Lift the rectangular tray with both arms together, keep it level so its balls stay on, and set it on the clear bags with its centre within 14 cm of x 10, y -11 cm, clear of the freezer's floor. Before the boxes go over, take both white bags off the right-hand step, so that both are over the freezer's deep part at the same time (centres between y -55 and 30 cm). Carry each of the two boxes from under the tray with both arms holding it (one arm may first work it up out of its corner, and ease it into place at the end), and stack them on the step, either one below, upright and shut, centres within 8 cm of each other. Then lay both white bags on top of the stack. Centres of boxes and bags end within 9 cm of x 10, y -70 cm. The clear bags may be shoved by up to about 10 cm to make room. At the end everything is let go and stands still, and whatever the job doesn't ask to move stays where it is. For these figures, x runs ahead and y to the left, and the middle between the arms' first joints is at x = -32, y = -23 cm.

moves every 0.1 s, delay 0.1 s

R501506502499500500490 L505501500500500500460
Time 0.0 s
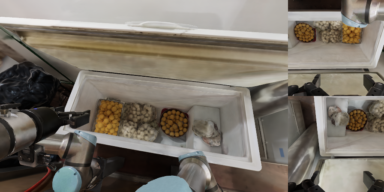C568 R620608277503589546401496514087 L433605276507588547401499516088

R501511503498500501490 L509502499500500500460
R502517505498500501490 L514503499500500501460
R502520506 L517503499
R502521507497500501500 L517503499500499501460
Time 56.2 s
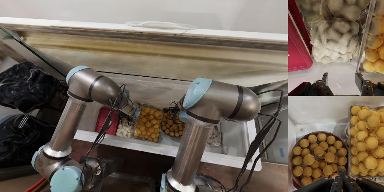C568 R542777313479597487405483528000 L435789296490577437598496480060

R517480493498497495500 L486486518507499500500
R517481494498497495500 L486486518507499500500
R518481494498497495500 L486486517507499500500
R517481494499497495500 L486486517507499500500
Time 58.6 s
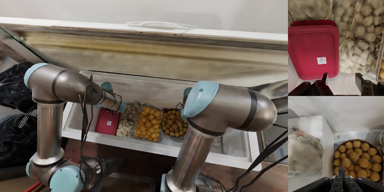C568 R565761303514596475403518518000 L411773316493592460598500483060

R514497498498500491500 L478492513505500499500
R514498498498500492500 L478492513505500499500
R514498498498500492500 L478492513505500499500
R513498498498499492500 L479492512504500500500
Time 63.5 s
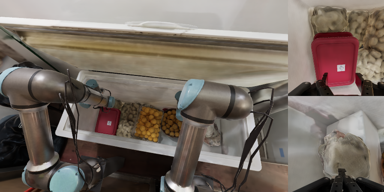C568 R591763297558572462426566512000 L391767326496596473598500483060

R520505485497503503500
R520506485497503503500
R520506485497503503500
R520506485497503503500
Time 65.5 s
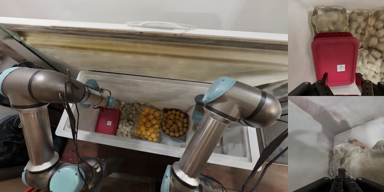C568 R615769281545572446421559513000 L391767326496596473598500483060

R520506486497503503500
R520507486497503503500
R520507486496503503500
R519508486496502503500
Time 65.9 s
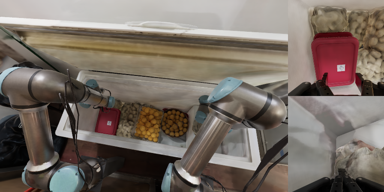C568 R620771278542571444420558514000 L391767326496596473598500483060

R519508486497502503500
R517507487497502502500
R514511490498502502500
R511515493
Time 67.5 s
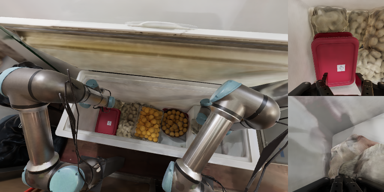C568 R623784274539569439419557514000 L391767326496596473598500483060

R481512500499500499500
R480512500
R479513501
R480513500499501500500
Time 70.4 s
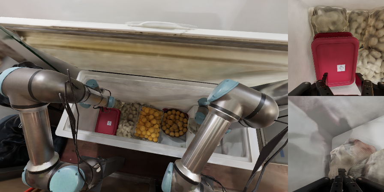C568 R620780274540568439420559514000 L391767326496596473598500483060

R490484503500499497500
R486488504500499496500
R482491505500499496500
R479493505500499495500
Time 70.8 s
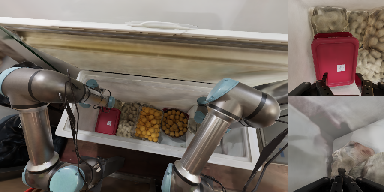C568 R618776275541568439421560514000 L391767326496596473598500483060

R477494506499499495500
R476494506499499495500
R480495505499499496500
R480495505500499496500
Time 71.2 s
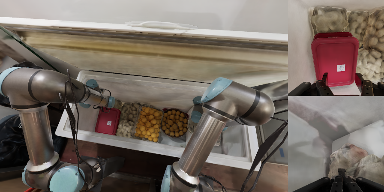C568 R612774276544566439424563513000 L391767326496596473598500483060

R480495505500499496500
R479495505500499496500
R478495506500499495500
R477496506500500495500
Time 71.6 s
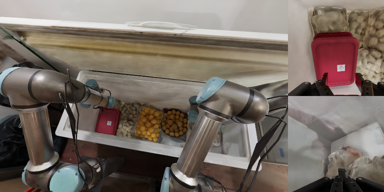C568 R608773278547564440426566513000 L391767326496596473598500483060

R476496506500500495500
R479496506500500496500
R479496506500499496500
R479496506500499496500
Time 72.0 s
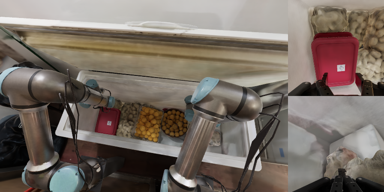C568 R602772279549563440428569513000 L391767326496596473598500483060

R478496507500499495500
R478496507500499495500
R477495507500499495500
R477495507500499495500
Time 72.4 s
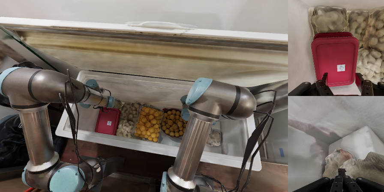C568 R597771280552561440431571512000 L391767326496596473598500483060

R480496506500499496500
R481499509501498495540
R483503511501497495540
R486505512501497496540
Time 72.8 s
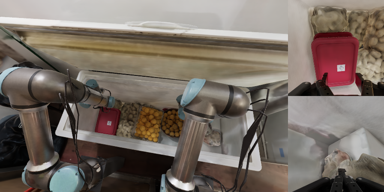C568 R592770282555559441434574512000 L391767326496596473598500483060

R486508513502496496540
R486509513502496495540
R485509514502495495540
R484510515502495495538
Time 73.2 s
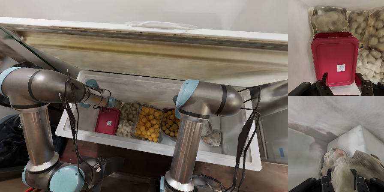C568 R589772285559558443436576511040 L391767326496596473598500483060

R484510516502495495537
R487509513502496496525
R487509513502496496512
R487509513502496496500
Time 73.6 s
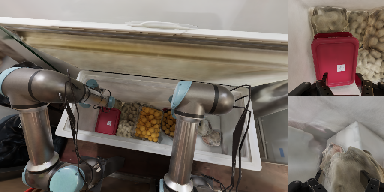C568 R585774289563557447439578511077 L391767326496596473598500483060

R486509513502496495500
R486509513502496495500
R487509512502496496500
R488508512502496496500
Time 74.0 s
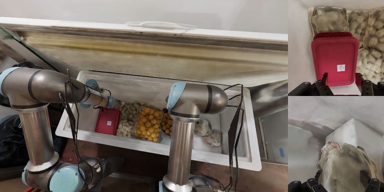C568 R582775292567555450441580510078 L391767326496596473598500483060

R490507510502496497500
R491506509501497497500
R491506508501497497500
R492506507501497497500
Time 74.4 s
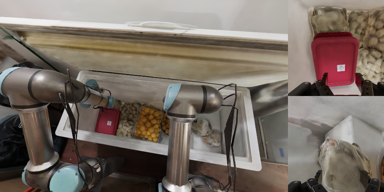C568 R580777295569554453443582510078 L391767326496596473598500483060

R492506507501497497500
R493505506501498498500
R494505505501498498500
R494504505
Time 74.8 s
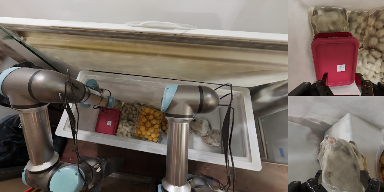C568 R578778297572553455445583510078 L391767326496596473598500483060

R495504504
R495504504500498498500
R496504503
R496503503
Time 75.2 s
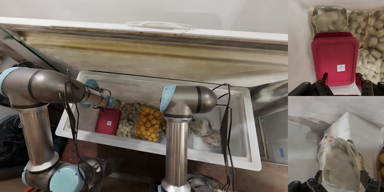C568 R577779298573553456446583510078 L391767326496596473598500483060

R496503503
R496503502500499499500
R496503502
R497503502501499499500
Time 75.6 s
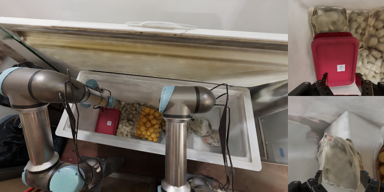C568 R576779299574552457446584509078 L391767326496596473598500483060

R497503502
R497503502
R497503503500499499500
R497503503
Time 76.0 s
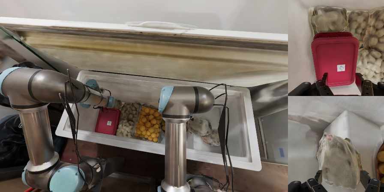C568 R575780299574552457447584510078 L391767326496596473598500483060

R497503502500498498500
R497503502
R497502501
R498502500
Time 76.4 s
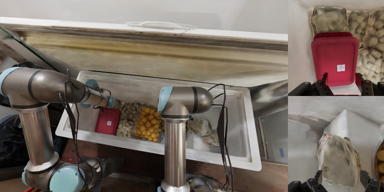C568 R575780300575551458447585509078 L391767326496596473598500483060

hold
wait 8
R503504498499502498500
R505508495498504495500
R507512493497505493500
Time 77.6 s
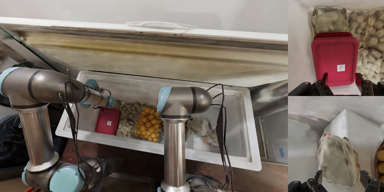C568 R574781300576550458448585509078 L391767326496596473598500483060

R509515491496506491500
R510516489496506491500
R511517489495506490500
R511518488495506490500
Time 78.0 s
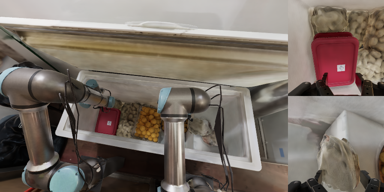C568 R576784298577544454455589508078 L391767326496596473598500483060

R510517489495506490500
R511516488496506491500
R513515488496505492500
R514514487497505492500
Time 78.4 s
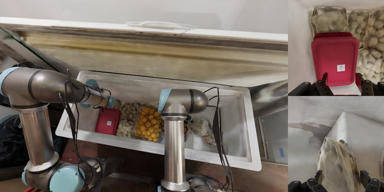C568 R579788295578535448462592507078 L391767326496596473598500483060

R514513487497504493500
R516510487498503495500
R517508486498502496500
R515505488
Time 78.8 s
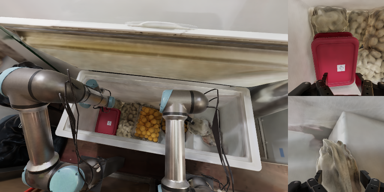C568 R582791292578530445468595506078 L391767326496596473598500483060

R516504488
R517503487
R515503489
R511502492
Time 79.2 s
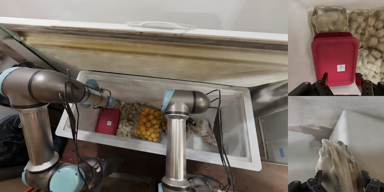C568 R586793289578528444470595505078 L391767326496596473598500483060

R507501495
R504501497500500500460
R503500498500500500460
R502500499500500500460
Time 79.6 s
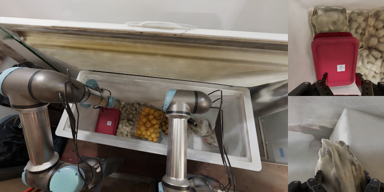C568 R588793288578528444470595505078 L391767326496596473598500483060

hold
R500498499500501501460
R498496498500501501460
R496495498500501501460
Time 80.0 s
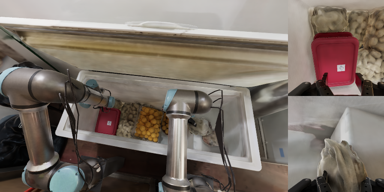C568 R588792288579527445470595504053 L391767326496596473598500483060

R496496499501501501460
R496497500501501501460
R497498501501501500460
R498498501501500500460
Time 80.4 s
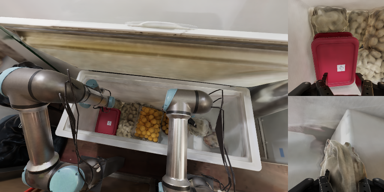C568 R588791287578528444470595505047 L391767326496596473598500483060

R498498501500500500460
R499499502
R499499502
R499499502
hold
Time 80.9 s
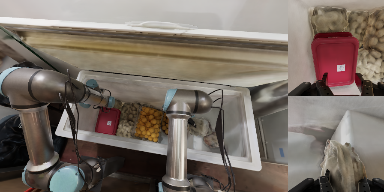C568 R587791287578528444469595505047 L391767326496596473598500483060

R499495501
R498492501
R496487501
R494483500
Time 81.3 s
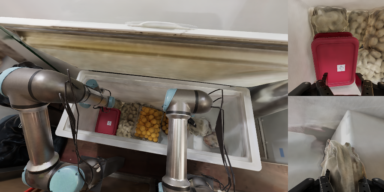C568 R587790288578528444469595505045 L391767326496596473598500483060

R492480500
R493484500
R490486500501500502490
R487487501501500503490
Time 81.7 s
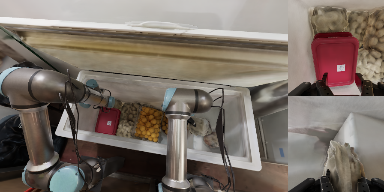C568 R585786288578528444469595505044 L391767326496596473598500483060

R484488502501500504490
R482488502501500505490
R482488502501500505490
R481488502501500505490
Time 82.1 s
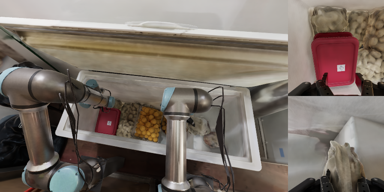C568 R581783289577531444467594506043 L391767326496596473598500483060

R481488502501500506490
R480488503501500506490
R480488503501500506490
R480489503500500506490
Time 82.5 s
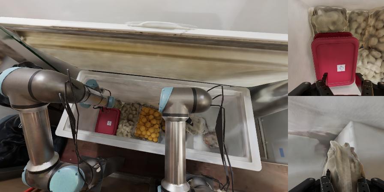C568 R577780289575535444462592507043 L391767326496596473598500483060

R485492502500500504490
R490494501
R495497500
R498498499
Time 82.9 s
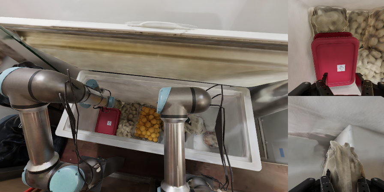C568 R573778290574538444459591507043 L391767326496596473598500483060

hold
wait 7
R496503504501499500490
R492505508502498501490
R488507512502496501490
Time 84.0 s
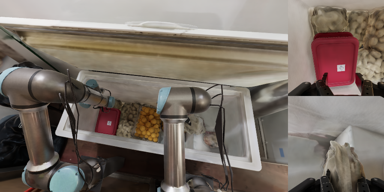C568 R572777290574538445458591507043 L391767326496596473598500483060

R487508513502496502490
R485509513502496502490
R485510514503495502490
R484510515503495502490
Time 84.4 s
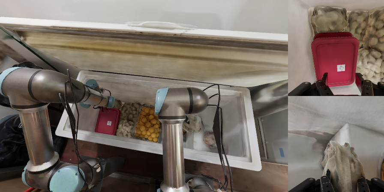C568 R569779293575540448457590508043 L391767326496596473598500483060

R483511515503495502490
R483511516503495502490
R483511516503495502490
R485510514502496501490
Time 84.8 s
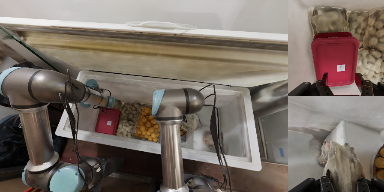C568 R566781297577543452455589508043 L391767326496596473598500483060

R485510513502496501490
R485511513502495502490
R485513513502495502490
R485514514502495502490
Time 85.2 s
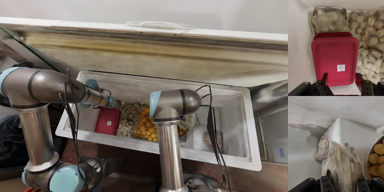C568 R562783301578545456454588508043 L391767326496596473598500483060

R485514514502495502490
R484514515502495502490
R487512512502496502490
R489515510501496503490
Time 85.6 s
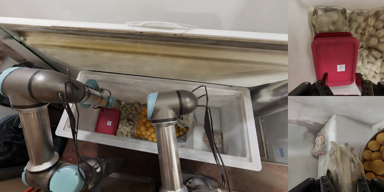C568 R559786304579547460452587508043 L391767326496596473598500483060

R491518508501496503490
R493521507500496504490
R494523506500496504490
R495525506499496504490
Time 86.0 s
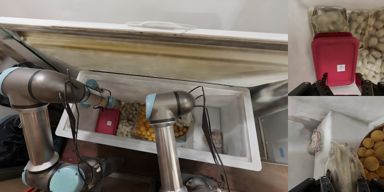C568 R557790307579549463450586507043 L391767326496596473598500483060

R495525506499496504490
R496525504499497504490
R498526502499497504490
R500526500498498505490
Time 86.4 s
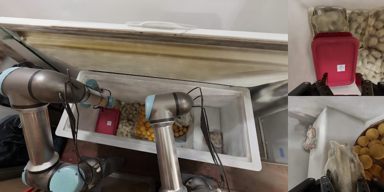C568 R556795308578552465447584505043 L391767326496596473598500483060

R501526499498498505490
R502526499498498505490
R503526499498498504490
R502526499498498504490
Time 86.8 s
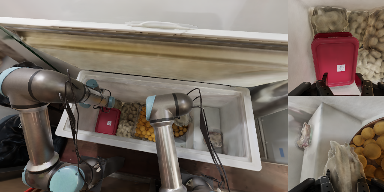C568 R556801308577554466443582503043 L391767326496596473598500483060

R502526499498499503490
R502526499498499503490
R501523499
R501523499
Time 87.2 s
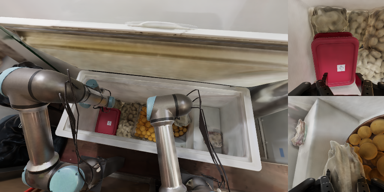C568 R556807308576556466441581501043 L391767326496596473598500483060

R501524499
R500521499
R500516499
R500511499
